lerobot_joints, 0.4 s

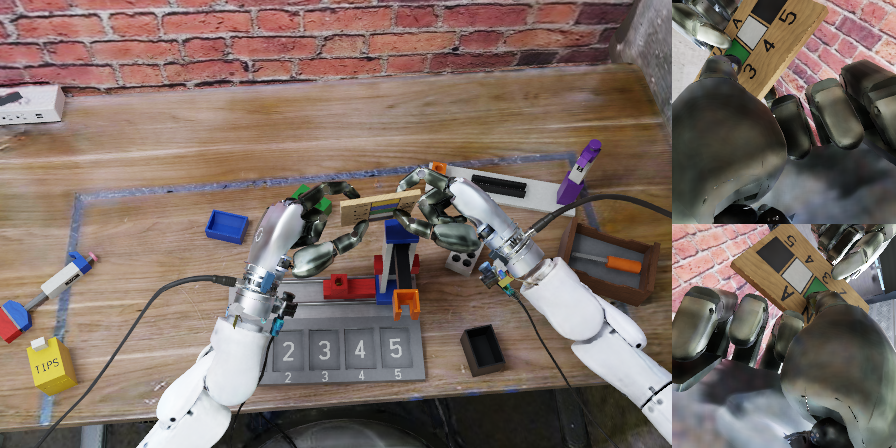R joints -56 -60 -21 -108 23 32 -3, 496 -91 358, 6 100 -2, -94 5 -34, 5, tips 5 -153 240, 4 -164 240, 12 -136 156, 36 -137 149, 50 -146 133. L joints 58 36 31 -124 12 -1 20, 493 -38 356, 28 -95 -13, 92 22 34, 29, tips -41 151 228, -39 190 226, -16 150 130, 6 152 125, 21 164 111. Camera 27 31 1134, 50 -4 -87, -8 -100 0
{"right_j1.pos": -56.4, "right_j2.pos": -60.3, "right_j3.pos": -20.6, "right_j4.pos": -107.9, "right_j5.pos": 22.6, "right_j6.pos": 31.9, "right_j7.pos": -2.9, "right_grip.pos": 5, "right_thumb_x.pos": 4.7, "right_thumb_y.pos": -152.8, "right_thumb_z.pos": 239.6, "right_index_x.pos": 4.2, "right_index_y.pos": -163.9, "right_index_z.pos": 240.1, "right_middle_x.pos": 12.1, "right_middle_y.pos": -136.1, "right_middle_z.pos": 155.8, "right_ring_x.pos": 36.1, "right_ring_y.pos": -137.0, "right_ring_z.pos": 149.4, "right_little_x.pos": 49.9, "right_little_y.pos": -145.9, "right_little_z.pos": 132.8, "left_j1.pos": 57.5, "left_j2.pos": 35.9, "left_j3.pos": 30.8, "left_j4.pos": -123.9, "left_j5.pos": 11.5, "left_j6.pos": -1.4, "left_j7.pos": 19.8, "left_grip.pos": 31, "left_thumb_x.pos": -40.9, "left_thumb_y.pos": 151.1, "left_thumb_z.pos": 228.5, "left_index_x.pos": -39.5, "left_index_y.pos": 189.7, "left_index_z.pos": 225.7, "left_middle_x.pos": -15.9, "left_middle_y.pos": 150.0, "left_middle_z.pos": 130.4, "left_ring_x.pos": 5.8, "left_ring_y.pos": 152.1, "left_ring_z.pos": 124.8, "left_little_x.pos": 20.8, "left_little_y.pos": 163.8, "left_little_z.pos": 111.3}

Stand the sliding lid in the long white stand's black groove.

{"right_j1.pos": -56.4, "right_j2.pos": -60.3, "right_j3.pos": -20.6, "right_j4.pos": -107.9, "right_j5.pos": 22.6, "right_j6.pos": 31.9, "right_j7.pos": -2.9, "right_grip.pos": 0, "right_thumb_x.pos": 4.6, "right_thumb_y.pos": -152.4, "right_thumb_z.pos": 239.9, "right_index_x.pos": 4.1, "right_index_y.pos": -164.2, "right_index_z.pos": 240.3, "right_middle_x.pos": 12.1, "right_middle_y.pos": -136.1, "right_middle_z.pos": 155.8, "right_ring_x.pos": 36.1, "right_ring_y.pos": -137.0, "right_ring_z.pos": 149.4, "right_little_x.pos": 49.9, "right_little_y.pos": -145.9, "right_little_z.pos": 132.8, "left_j1.pos": 64.4, "left_j2.pos": 43.2, "left_j3.pos": 22.2, "left_j4.pos": -127.2, "left_j5.pos": 5.4, "left_j6.pos": -6.1, "left_j7.pos": 19.5, "left_grip.pos": 33, "left_thumb_x.pos": -40.5, "left_thumb_y.pos": 151.9, "left_thumb_z.pos": 228.2, "left_index_x.pos": -39.2, "left_index_y.pos": 188.8, "left_index_z.pos": 225.5, "left_middle_x.pos": -15.9, "left_middle_y.pos": 150.0, "left_middle_z.pos": 130.4, "left_ring_x.pos": 5.8, "left_ring_y.pos": 152.1, "left_ring_z.pos": 124.8, "left_little_x.pos": 20.8, "left_little_y.pos": 163.8, "left_little_z.pos": 111.3}
